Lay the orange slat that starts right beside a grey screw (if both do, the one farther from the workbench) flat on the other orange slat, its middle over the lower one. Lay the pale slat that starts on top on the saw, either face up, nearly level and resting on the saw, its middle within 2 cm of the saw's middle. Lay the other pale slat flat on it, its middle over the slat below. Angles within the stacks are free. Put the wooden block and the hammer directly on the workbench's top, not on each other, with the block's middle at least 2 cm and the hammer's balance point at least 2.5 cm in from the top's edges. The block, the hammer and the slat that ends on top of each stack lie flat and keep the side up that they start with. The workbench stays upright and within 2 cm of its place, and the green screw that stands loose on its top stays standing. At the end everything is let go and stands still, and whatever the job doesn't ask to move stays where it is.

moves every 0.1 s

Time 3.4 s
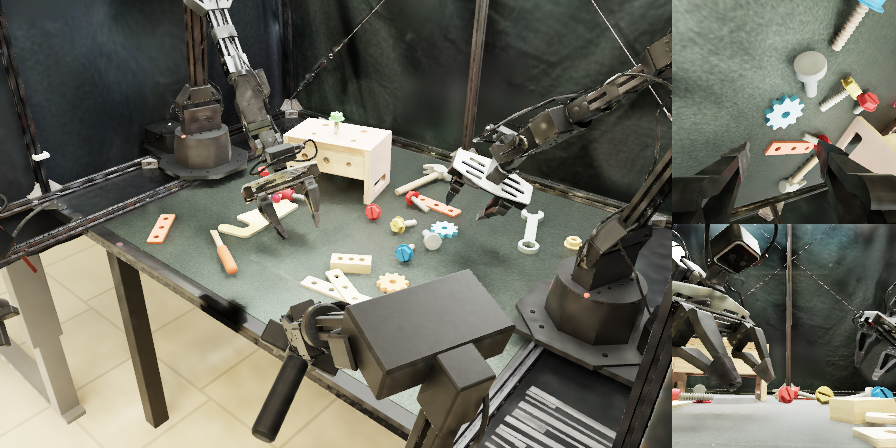C529 R561632499470581551410458515057 L486639491539569439590487542058

L505498492502500500494
L509497483504500501494
L517492470510498504500
L520490461516498507500
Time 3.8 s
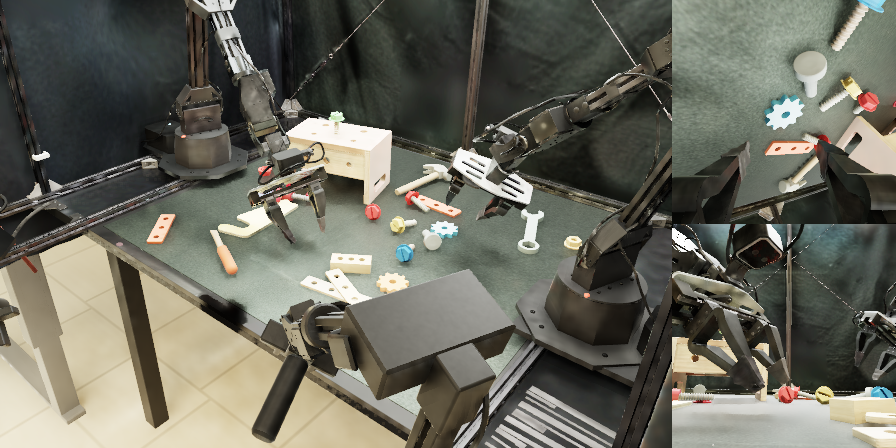C529 R561632499470581551411458515057 L490639486537576447590485542053

L520489457518497513500
L520489455518497516500
L521489455516498517500
L520490456514500518500
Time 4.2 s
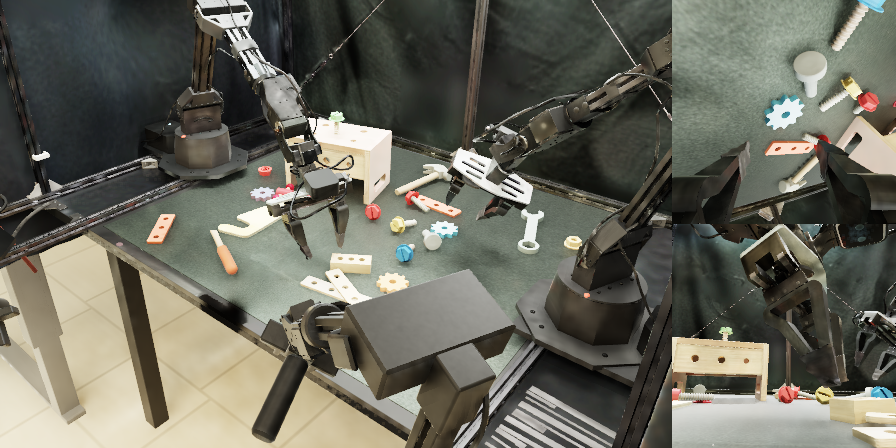C529 R561632499470581551411458515057 L498639471523592468590492542053

L519495459508501513500
L521499462502501507500
L517503473499501503500
L510506484499500501500
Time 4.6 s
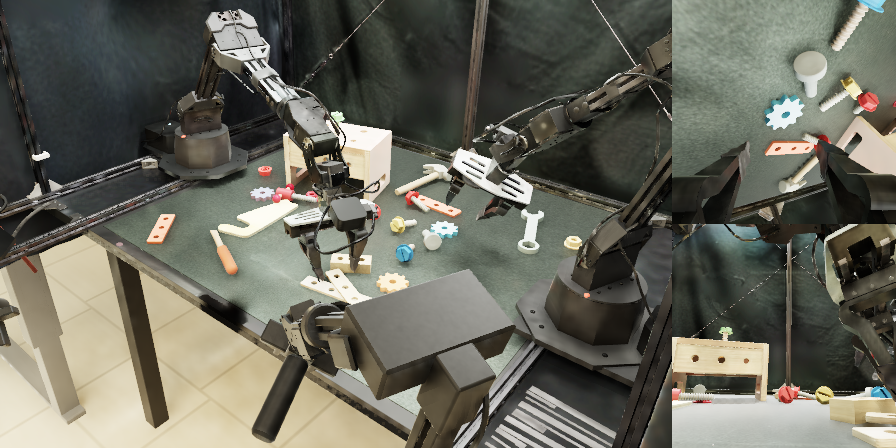C529 R561632499470581551411458515057 L503643461512596474591499541053

L506500491
L505493494
L504489496
L504487496
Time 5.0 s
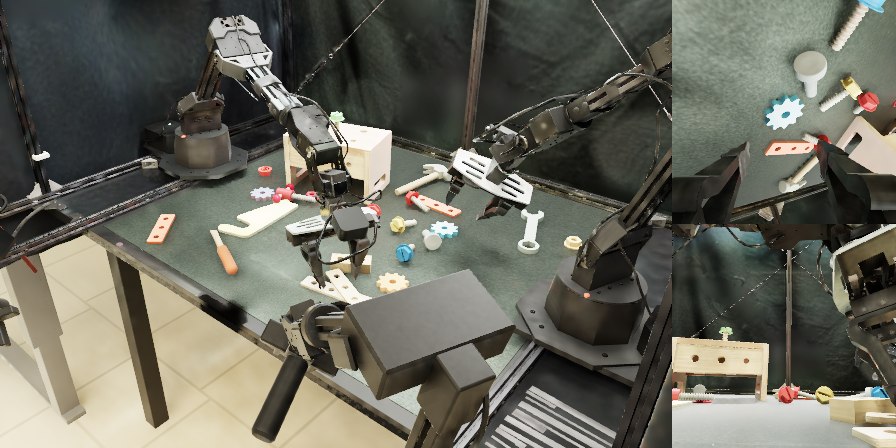C529 R561632499470581551411458515057 L503646461512596475591499541053

L504487496
L503486495
L504488496
L503490498
L502491498
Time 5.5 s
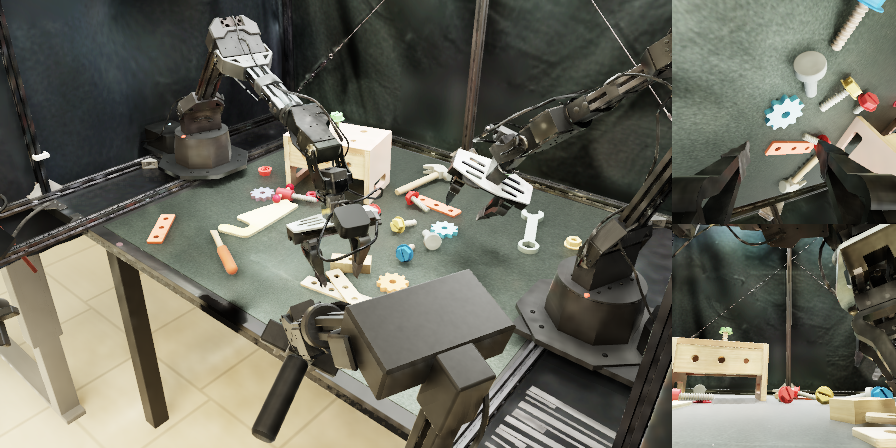C529 R561632499470581551411458515057 L504644460512596474591499541053

L501493499
L501494499
L501497499
hold
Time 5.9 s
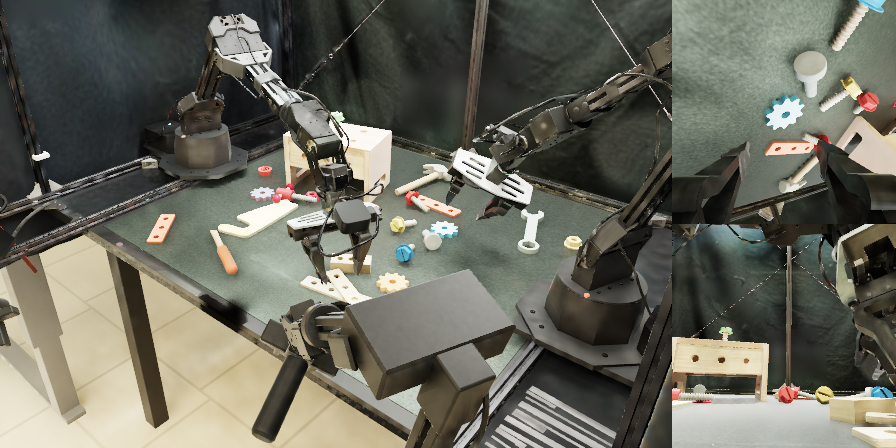C529 R561632499470581551411458515057 L504643459513595473591499541053

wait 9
L499503500
L499506500
L500508501
L499509502
L498513503
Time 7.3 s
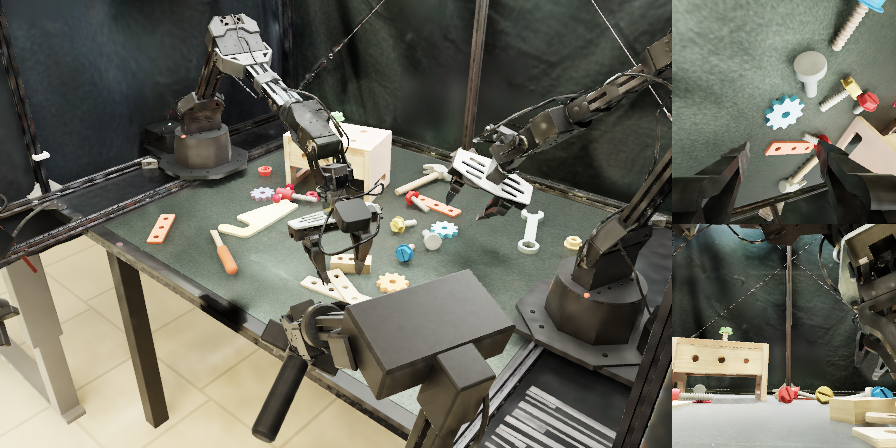C529 R561632499470581551411458515057 L505643459514595472591499541053

L497516503
L498517504
L497519504
L496521504
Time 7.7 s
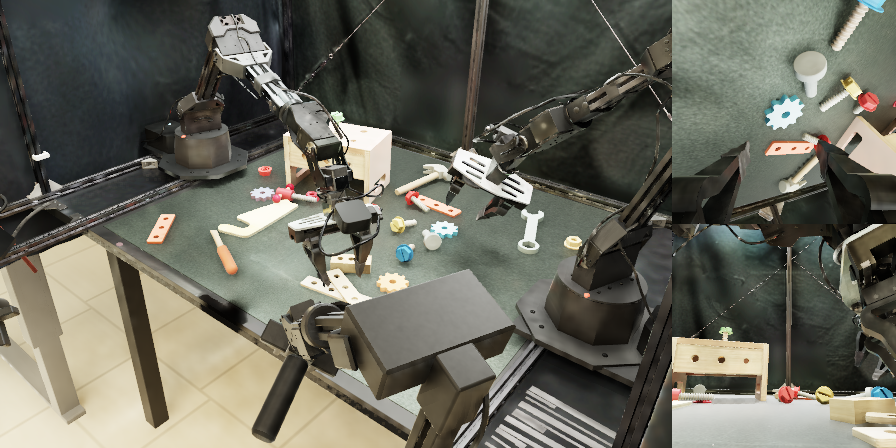C529 R561632499470581551411458515057 L505643458515594471591499541053

L496524505503501502500
L496524505502501502500
L496525505503501502500
L497524505503500502500
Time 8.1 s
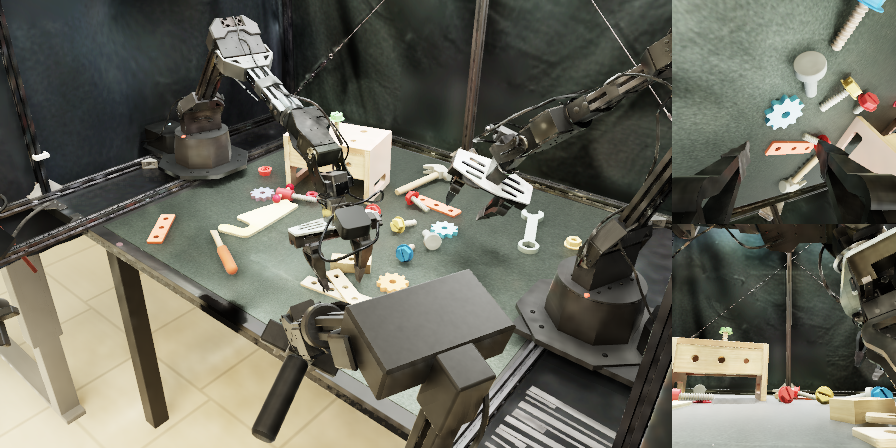C529 R561632499470581551411458515057 L505646458514594470591499541053

L497525506503500502500
L500500500500500500500
L500500500
L499503501
L500502501
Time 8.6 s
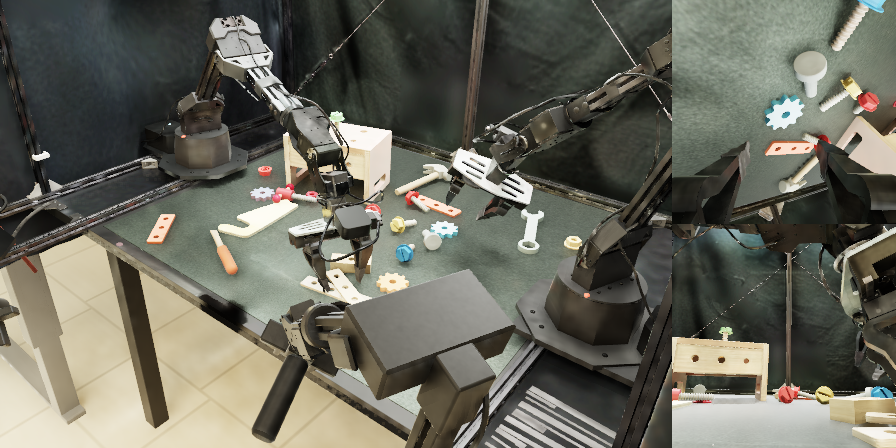C529 R561632499470581551411458515057 L505646458514594470591499541053

L500502501501500500460
L500502501501500500460
L500503501500500500474
L499503501500500500489
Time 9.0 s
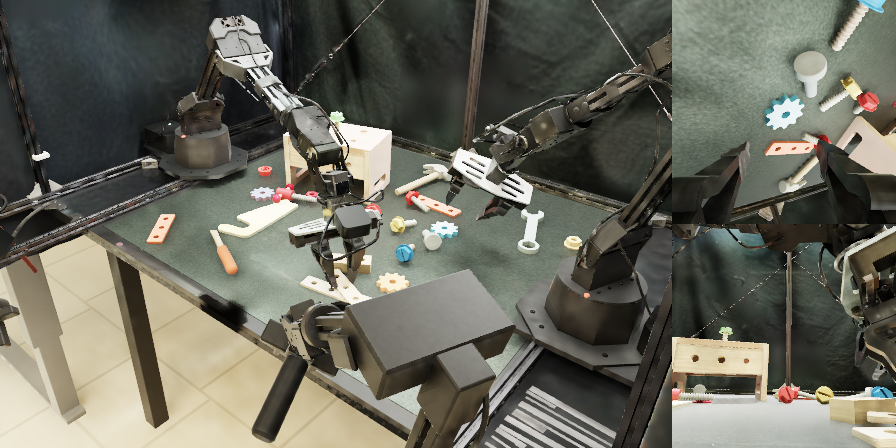C529 R561632499470581551411458515057 L505645458515594470591499541024

L499503501501500500489
L499504502501500501489
L499500501
L499498500
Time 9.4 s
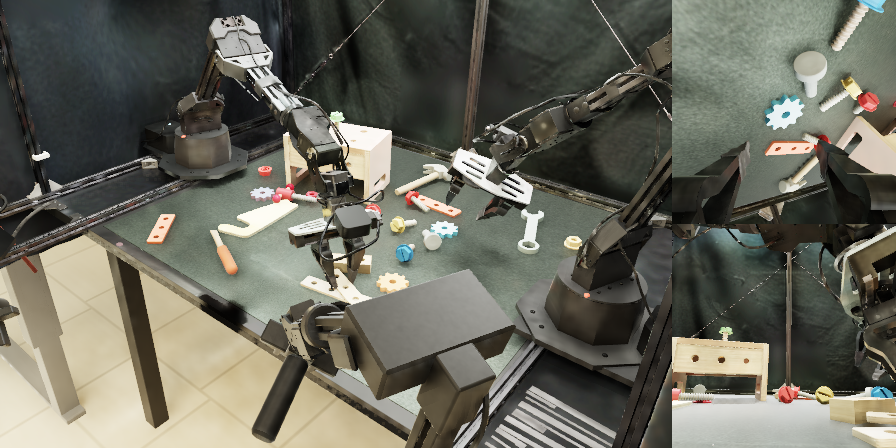C529 R561632499470581551411458515057 L505645458514594470591499541024

L500491501
L500483500
L501471499
L502462498
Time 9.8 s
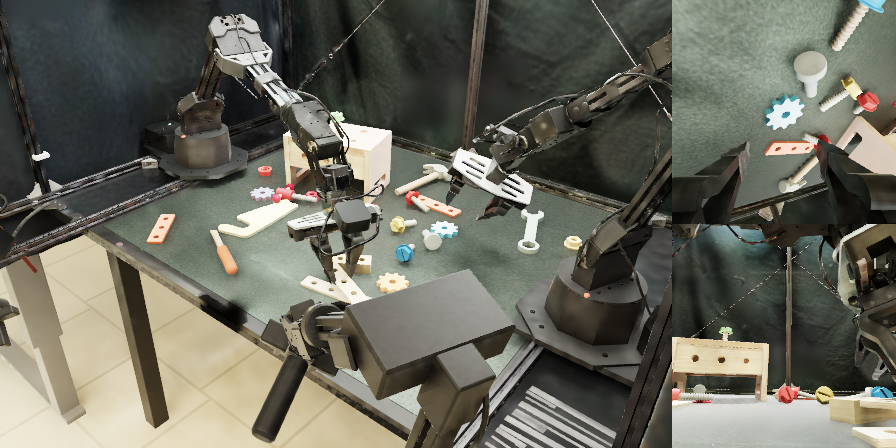C529 R561632499470581551411458515057 L504643459513595472591500541024

L502469497
L502481498
L501490498
L501492498
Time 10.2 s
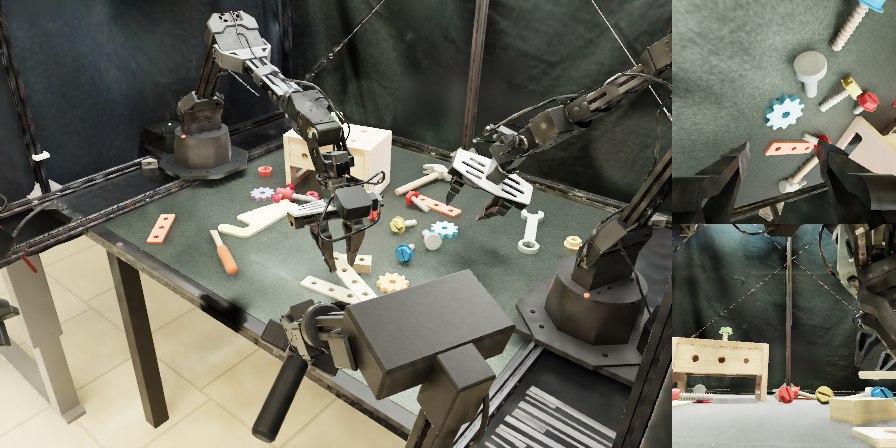C529 R561632499470581551411458515057 L505637458513595471591500541024

L501492498
L501493498
L501494498
L501496498
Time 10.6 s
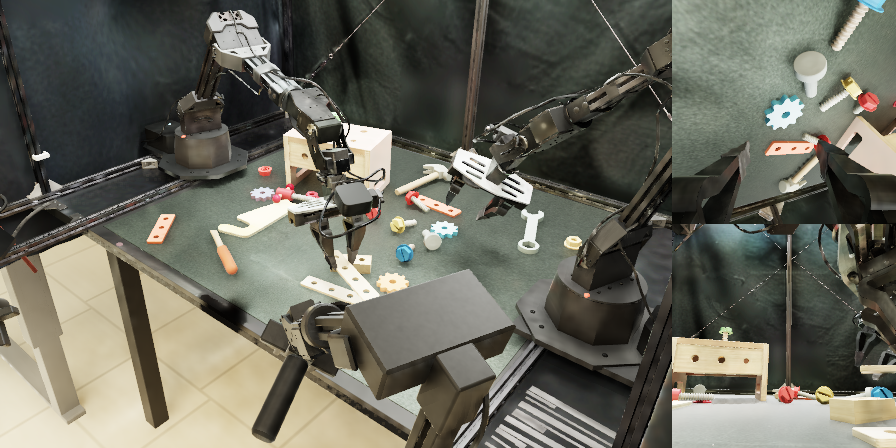C529 R561632499470581551411458515057 L505636458514595470591500541024

L501498499
hold
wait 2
L494499509
L487500518500498500490
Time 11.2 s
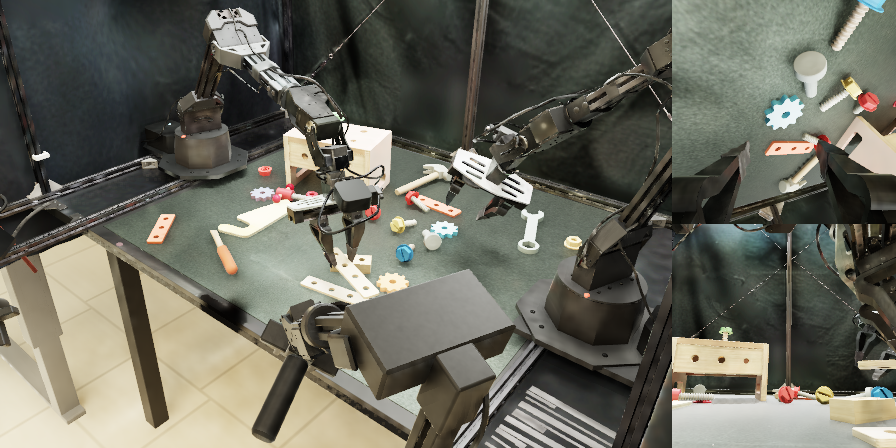C529 R561632499470581551411458515057 L504634459514594470591500542024

L475500534501492500490
L466502547501486501490
L457503554501483501490
L454504556502482501490
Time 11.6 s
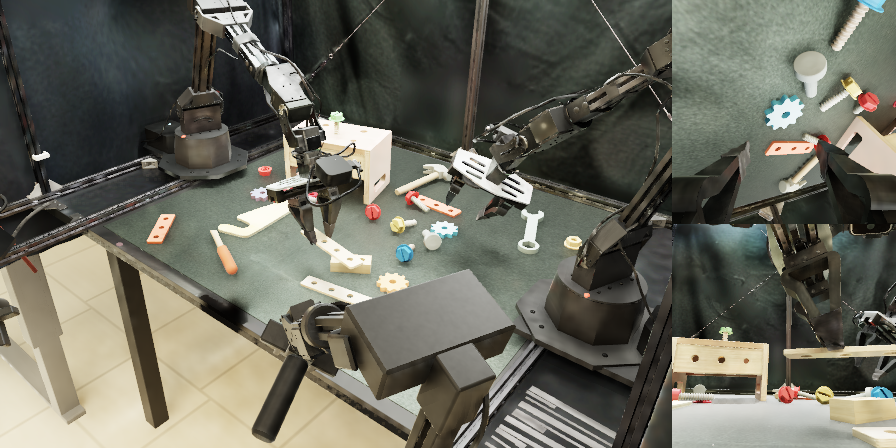C529 R561632499470581551411458515057 L494631475520594472581501559024

L453506559503482501490
L453507560503482501490
L454509561503481501490
L453509562504481501490
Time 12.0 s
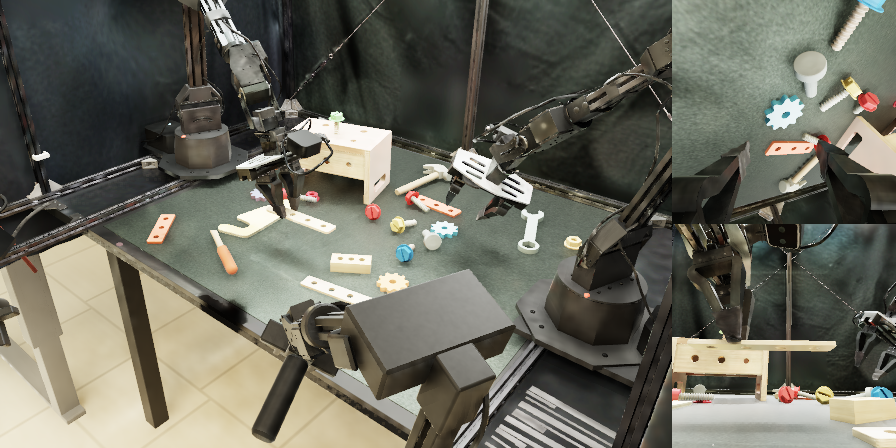C529 R561632499470581551411458515057 L478629494526594477562502579024

L454512562504482501490
L454514563505482502490
L457522560505487502490
L460528556505492501490
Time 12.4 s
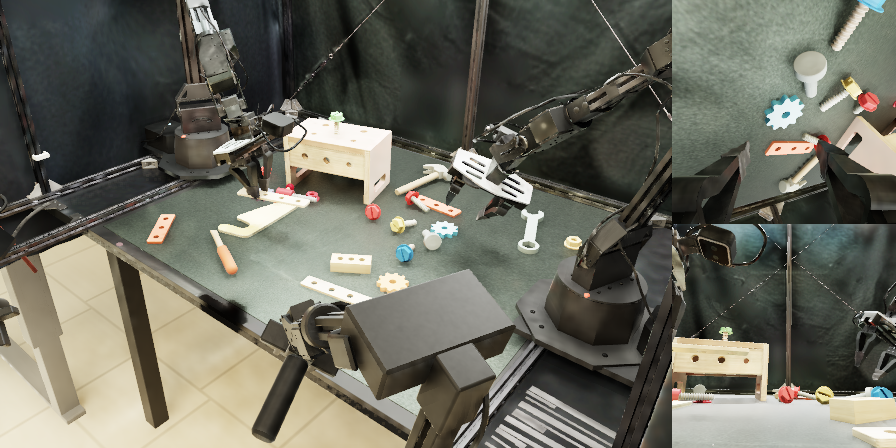C529 R561632499470581551411458515057 L464630513530594482542504590024

L471534542505498501490
L480538531506501501490
L489537520506502501490
L493533513506502501490
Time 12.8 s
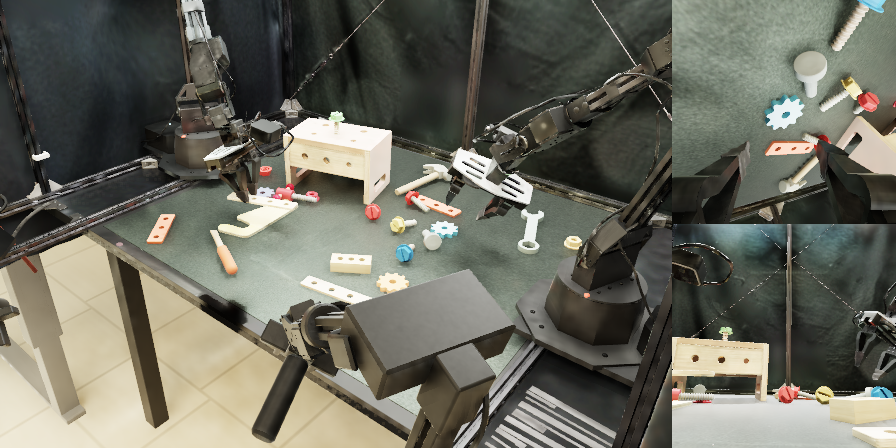C529 R561632499470581551411458515057 L458637521530594482541504591024

L495529510506502502490
L495526510506502502490
L495521510506501501490
L496517511506501501490
